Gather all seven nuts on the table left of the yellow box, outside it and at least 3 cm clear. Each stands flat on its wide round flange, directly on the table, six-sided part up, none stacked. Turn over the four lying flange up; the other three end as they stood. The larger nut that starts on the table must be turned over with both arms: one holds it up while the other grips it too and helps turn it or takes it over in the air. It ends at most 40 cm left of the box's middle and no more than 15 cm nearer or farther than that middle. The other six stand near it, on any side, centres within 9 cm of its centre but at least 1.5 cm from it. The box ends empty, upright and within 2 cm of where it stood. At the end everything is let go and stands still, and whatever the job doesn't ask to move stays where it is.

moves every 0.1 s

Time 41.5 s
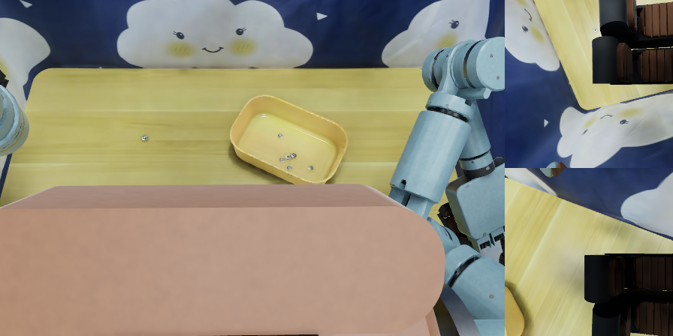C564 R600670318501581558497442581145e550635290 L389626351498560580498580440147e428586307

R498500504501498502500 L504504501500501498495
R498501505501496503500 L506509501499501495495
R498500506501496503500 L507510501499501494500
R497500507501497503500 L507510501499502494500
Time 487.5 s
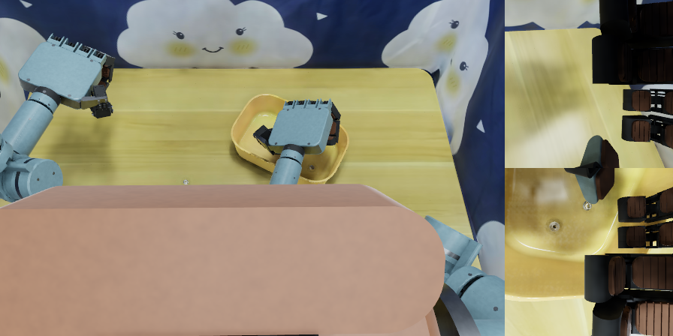C564 R529698366532595496438518424019e559657277 L425669372485599502490496599021e406577315

R500506500
R500506500
R500505500
R500504500e493498494
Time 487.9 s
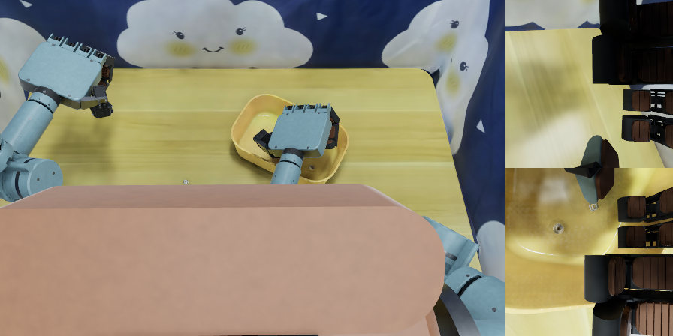C564 R529701366532595497438518423019e557656276 L425669372485599502490496599021e406577315

R500503500e493498494
R500505499
R500504500
R500503500
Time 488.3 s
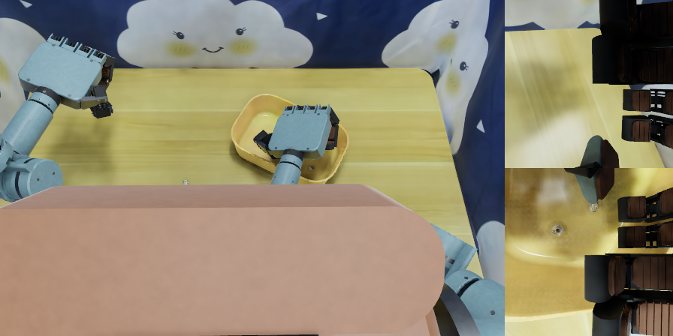C564 R529703366532595496438518423019e556656275 L425669372485599502490496599021e406577315

R500502500
R500502500
R499502500
R499502500
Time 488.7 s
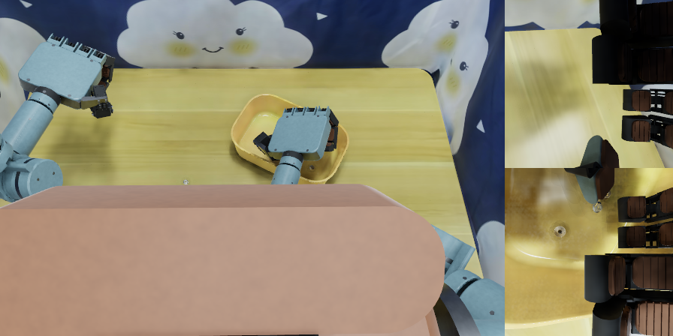C564 R529704366532595496438518423019e555655275 L425669372485599502490496599021e406577315

R500502500
R500502500
R500502500
R500502500
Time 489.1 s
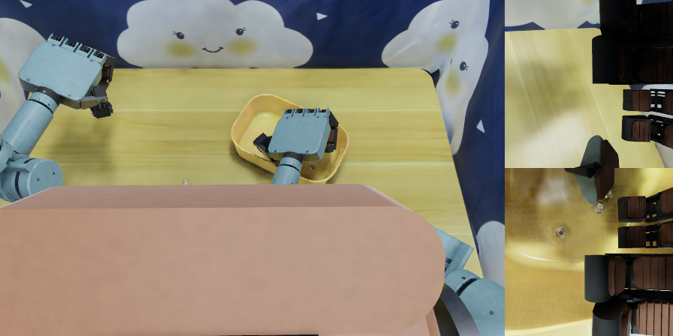C564 R529705366532595496438518423019e555655275 L425669372485599502490496599021e406577315

R500502500e494497498
R500502500e494497498
R500503499
hold
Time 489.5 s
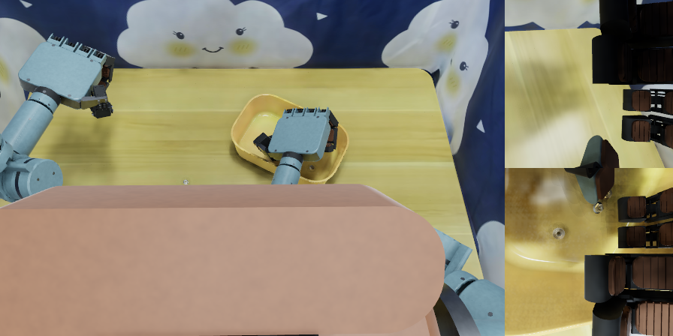C564 R529705366532595496438518424020e553654274 L425669372485599502490496599021e406577315

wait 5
R501501500
R502501499
R503501499
R502501499
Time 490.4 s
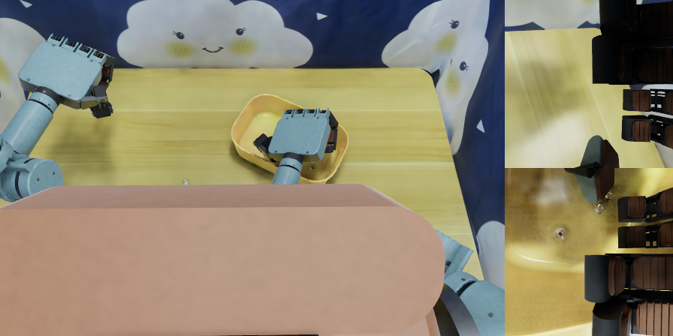C564 R529705366532595497438518423020e554655274 L425669372485599502490496599021e406577315

R502501499
R502501499
R503501499
R503501499
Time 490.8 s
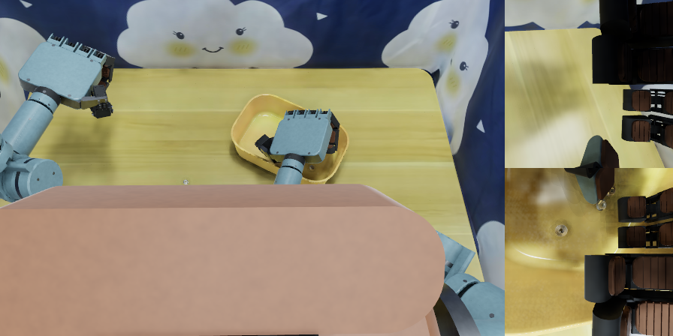C564 R530706366532595497438518423020e555656273 L425669372485599502490496599021e406577315

R502502499
R502502499
R502501499501500500500
R502501499
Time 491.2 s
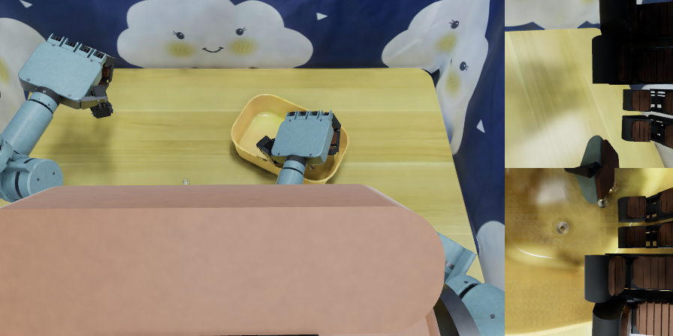C564 R530706365532595497438518423020e556656273 L425669372485599502490496599021e406577315

R502501499
R502502500
R501502500
R500502500
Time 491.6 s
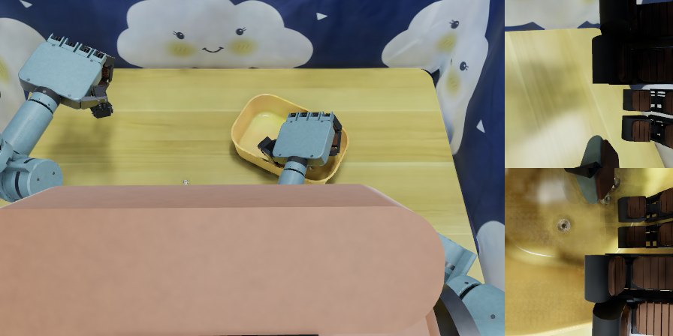C564 R531707365532595497438519424020e556657273 L425669372485599502490496599021e406577315

hold
R501502500
R500502500
hold
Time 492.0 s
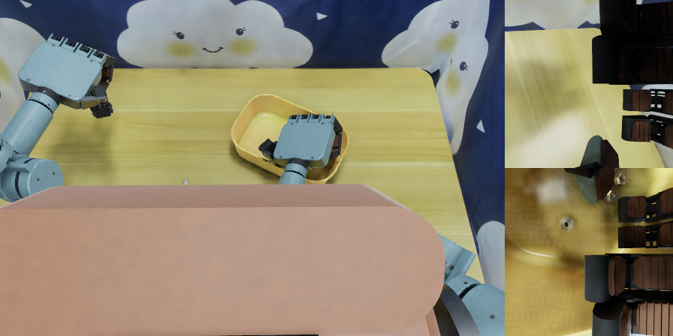C564 R531708365532595497438518424019e556657273 L425669372485599502490496599021e406577315

R500502500
R501503500
R500500500
R500500500
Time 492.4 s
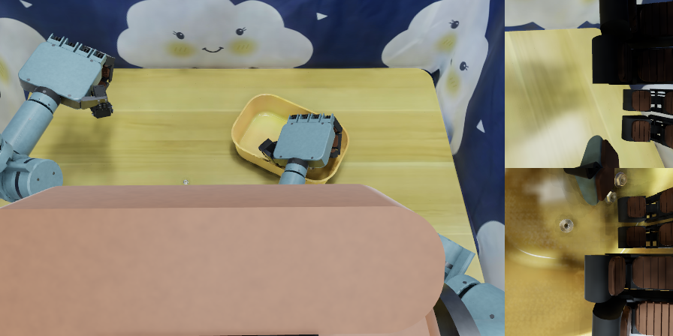C564 R531708365532595497438519424019e555656273 L425669372485599502490496599021e406577315

hold
hold
R500499500
R500498500
R501499500
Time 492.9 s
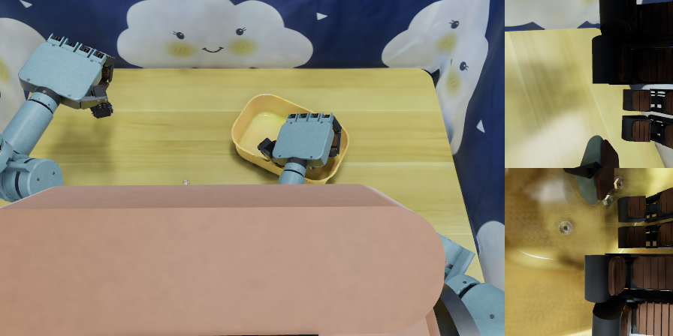C564 R531708365532595497438519424019e555656273 L425669372485599502490496599021e406577315

R502500500
hold
hold
R500501500
R499502500
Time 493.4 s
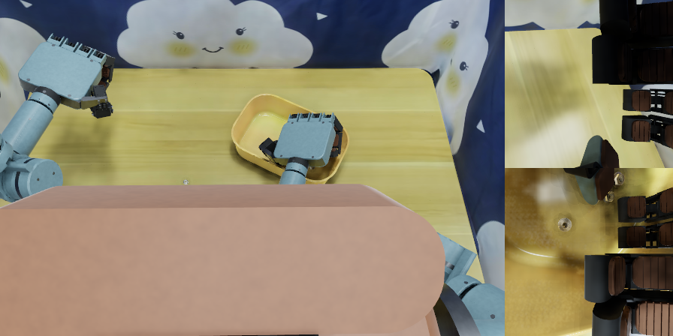C564 R532708365532595497438519424019e556657273 L425669372485599502490496599021e406577315

R500501500
hold
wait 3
R500501500500500500494
R500502500500500500494
